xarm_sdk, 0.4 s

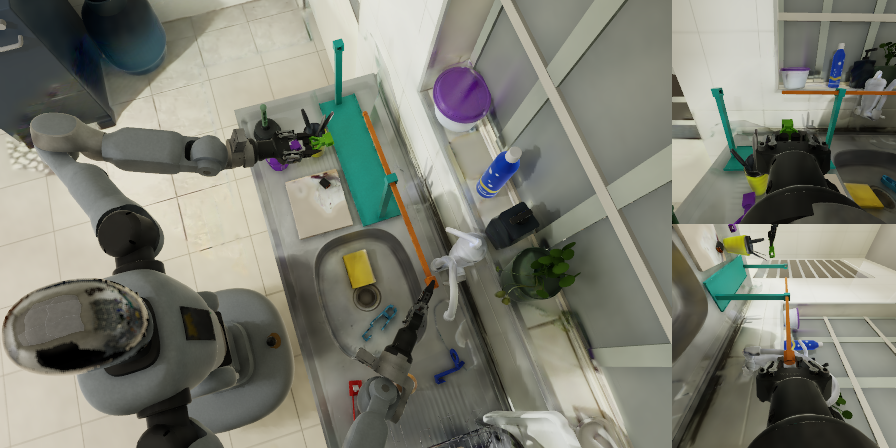R 617 -55 311, 70 72 0, 0 0 100, 26. L 465 419 248, 96 -2 -29, -1 -100 2, 44. Camera 347 -166 1444, 8 28 -96, 96 -29 0
right.set_servo_cartesian([617.1, -55.3, 311.0, 89.9, 0.2, 135.8])
right.set_gripper_position(217)
left.set_servo_cartesian([464.7, 419.0, 247.9, 176.4, -73.2, 2.8])
left.set_gripper_position(371)

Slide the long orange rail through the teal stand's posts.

right.set_servo_cartesian([617.5, -57.5, 311.0, 89.9, 0.2, 135.6])
right.set_gripper_position(0)
left.set_servo_cartesian([548.3, 467.3, 312.8, 176.8, -71.8, 1.8])
left.set_gripper_position(0)
